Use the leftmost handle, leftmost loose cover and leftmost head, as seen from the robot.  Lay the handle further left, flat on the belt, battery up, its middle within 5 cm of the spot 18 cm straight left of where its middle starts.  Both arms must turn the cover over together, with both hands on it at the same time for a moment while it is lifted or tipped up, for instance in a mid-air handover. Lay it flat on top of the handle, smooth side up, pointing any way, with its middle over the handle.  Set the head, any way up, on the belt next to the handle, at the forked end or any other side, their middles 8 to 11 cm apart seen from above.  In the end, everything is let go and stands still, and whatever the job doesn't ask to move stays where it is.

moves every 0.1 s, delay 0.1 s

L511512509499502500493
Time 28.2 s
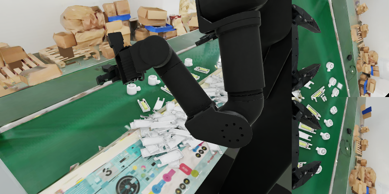C534 R578585530428557539548501588108e664573441 L465588415461559570587499549108e555575334

L521524517498503500493
L534538525498505498484
L539544528497506497487
L542548529496506496481e509493488
L541546528495506497487e500494488
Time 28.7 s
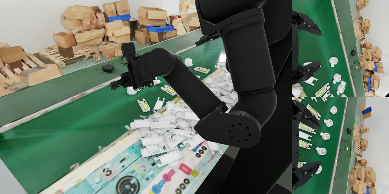C534 R578585530428557539548501588108e664573441 L475600423465562570590501544095e562574333

L540547526492507496483
L540547526490507495488
L531536522492505496487
L524527518494504497492
L512514509497502499495e490502503
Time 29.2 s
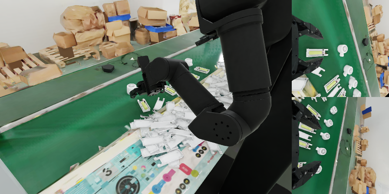C534 R578585530428557539548501588108e664573441 L494624437476573564594500535071e559574333

L504504504e492500498
hold
hold
hold
L503511502
L507522505
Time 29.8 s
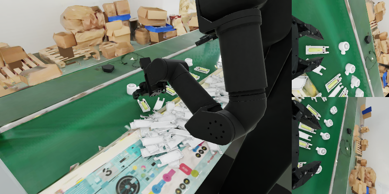C534 R578585530428557539548501588108e664573441 L496626438477574563594500534068e557575334

L509531502499500499493
L505532500499500499493
Re508496503 L502526499499500499493e495499496
Re509495504 L503520499e492498495
R503501502 L501510500500500500461
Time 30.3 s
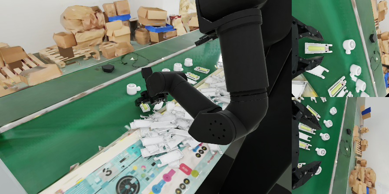C534 R577585530427557538548501588108e665572442 L497639439477574563594500534061e558575334

L501504500500500500462
L502501500500500500470
L502501500500500500486
L502501500500500499486
L502501500500500499485
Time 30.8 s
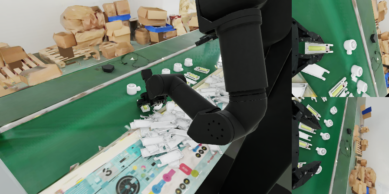C534 R577585530428557538548501588108e666572442 L497640439476574563594501535037e557574333

R489505488500492498495 L499485498
R477510475500484496495 L495469495
R466516462499476495489 L475469483501493501490
R462518457499473494491 L459481470500485502490
R461520456499473494488 L452493460500481501490
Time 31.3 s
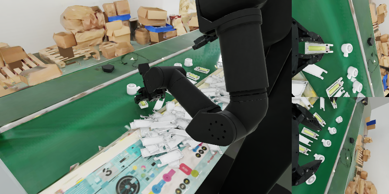C534 R568589520424561521525499597101e671568451 L492632435473574561591500540037e557574332

R460518456500473494491 L451496460501481500490e505500501
R461519455500472494488 L449499457500480500490e500501502
R463519456500472494491 L448500457499481501490
R465521456500472494488 L459511468500486501490
R466522456501472495492 L470522477500490500490
